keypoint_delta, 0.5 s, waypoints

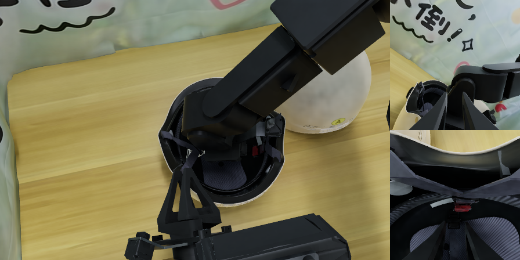R 91 650 180, 48 88 -3, -7 1 -100, 25. L -17 500 90, -14 -5 99, 71 -70 7, 19. Camera 726, 0 95 31, 100 0 0

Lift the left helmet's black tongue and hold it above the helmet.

R513525499500501505499501496 L500500500496503500503497500
